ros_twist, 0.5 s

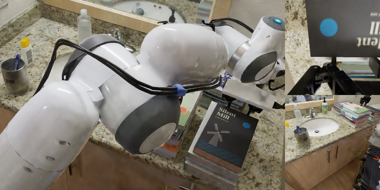R 643 394 111, 4 9 -100, -83 56 1, 60. Camera 210 -266 813, 13 72 -68, 99 -10 8

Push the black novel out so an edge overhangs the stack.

twist: {linear: {x: -0.039, y: -0.059, z: 0.008}, angular: {x: 0.00, y: 0.00, z: 0.00}}
gripper: {position: 0.060}
